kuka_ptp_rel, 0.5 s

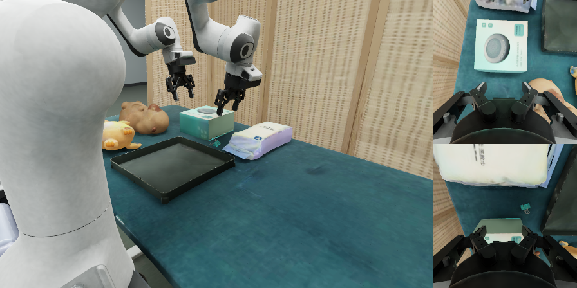R joints 10 37 13 -97 11 138 54, 638 45 112, 0 28 -96, -100 -5 -1, 85. L joints 13 26 -5 -109 -21 132 62, 624 292 129, 3 -30 -95, -99 -11 1, 85. Camera -55 -596 364, 65 66 -38, 71 -70 0

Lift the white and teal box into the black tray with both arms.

R: PTP_REL {A1 -0.44, A2 2.14, A3 0.21, A4 3.33, A5 0.04, A6 -0.94, A7 -1.01}
R: GRIP(85.0)
L: PTP_REL {A1 0.39, A2 1.83, A3 -0.34, A4 1.13, A5 -0.67, A6 0.29, A7 0.84}
L: GRIP(84.6)
